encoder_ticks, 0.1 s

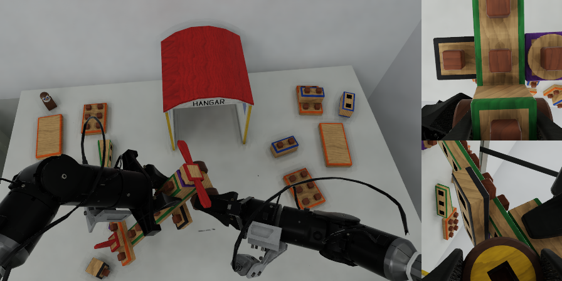R joints 38 77 -30 -46 -36 -73, 229 18 211, 42 87 -26, -14 34 93, 51. L joints -21 76 -58 -37 56 -108, 252 82 227, 17 -62 -77, 97 25 0, 31. Camera 31 36 772, 50 -6 -86, -11 -99 0
2482,2930,1704,1525,1635,1221,51,1805,2911,1387,1630,2680,814,31

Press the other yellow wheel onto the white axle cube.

2480,2929,1705,1526,1633,1222,11,1794,2912,1391,1619,2711,823,0
